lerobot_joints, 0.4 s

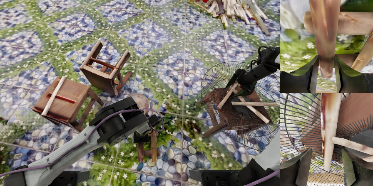R joints -28 145 105 -47 -7 14, 399 -492 280, 10 9 -99, -66 -74 -13, 57. L joints -57 172 91 -11 0 -57, 174 -6 47, -1 1 -100, 2 -100 -1, 30. Camera 67 1 875, 47 0 -88, 0 -100 0
{"right_j1.pos": -28.3, "right_j2.pos": 145.0, "right_j3.pos": 104.6, "right_j4.pos": -47.1, "right_j5.pos": -7.0, "right_j6.pos": 13.9, "right_grip.pos": 66, "left_j1.pos": -56.6, "left_j2.pos": 171.6, "left_j3.pos": 91.5, "left_j4.pos": -10.5, "left_j5.pos": -0.1, "left_j6.pos": -57.3, "left_grip.pos": 34}

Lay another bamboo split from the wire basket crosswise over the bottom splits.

{"right_j1.pos": -28.1, "right_j2.pos": 145.9, "right_j3.pos": 103.1, "right_j4.pos": -45.9, "right_j5.pos": -6.8, "right_j6.pos": 14.2, "right_grip.pos": 66, "left_j1.pos": -56.4, "left_j2.pos": 171.9, "left_j3.pos": 91.3, "left_j4.pos": -10.2, "left_j5.pos": 0.2, "left_j6.pos": -56.9, "left_grip.pos": 22}
